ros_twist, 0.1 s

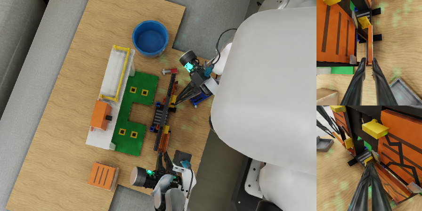R 218 -48 81, 54 80 -26, 83 -56 0, 0. L 204 84 77, 33 -68 -66, -93 -10 -36, 11. Camera 202 130 955, 6 -17 -98, -94 -34 0

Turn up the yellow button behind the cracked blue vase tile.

right_twist: {linear: {x: 0.000, y: 0.000, z: 0.000}, angular: {x: 0.00, y: 0.00, z: 0.00}}
right_gripper: {position: 0.000}
left_twist: {linear: {x: 0.009, y: -0.009, z: -0.008}, angular: {x: 0.00, y: 0.00, z: 0.00}}
left_gripper: {position: 0.012}
